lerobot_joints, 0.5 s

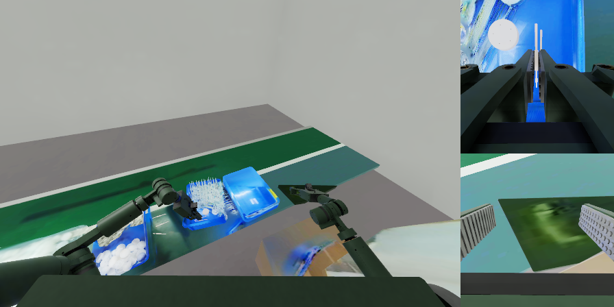R joints 112 -89 73 78 -8 -51 -157, 675 -410 99, 76 1 -66, -2 -100 -4, 85. L joints -113 -83 138 -84 -31 78 34, 527 178 34, 9 -33 -94, -98 -18 -3, 4. Torso joints 246. Base. Camera 108 0 835, 78 0 -63, 0 -100 0
{"right_j1.pos": 111.8, "right_j2.pos": -89.2, "right_j3.pos": 72.8, "right_j4.pos": 77.7, "right_j5.pos": -8.2, "right_j6.pos": -51.4, "right_j7.pos": -157.1, "right_grip.pos": 100, "left_j1.pos": -113.3, "left_j2.pos": -83.4, "left_j3.pos": 138.1, "left_j4.pos": -84.5, "left_j5.pos": -30.9, "left_j6.pos": 78.1, "left_j7.pos": 33.6, "left_grip.pos": 5, "t1.pos": 246.0, "forward.pos": 0.0, "left.pos": 0.0, "turn_left.pos": 0.0}

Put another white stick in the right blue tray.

{"right_j1.pos": 111.8, "right_j2.pos": -89.2, "right_j3.pos": 72.8, "right_j4.pos": 77.7, "right_j5.pos": -8.2, "right_j6.pos": -51.4, "right_j7.pos": -157.1, "right_grip.pos": 100, "left_j1.pos": -113.9, "left_j2.pos": -83.1, "left_j3.pos": 138.0, "left_j4.pos": -86.5, "left_j5.pos": -31.3, "left_j6.pos": 80.1, "left_j7.pos": 32.7, "left_grip.pos": 19, "t1.pos": 246.0, "forward.pos": 0.0, "left.pos": 0.0, "turn_left.pos": 0.0}
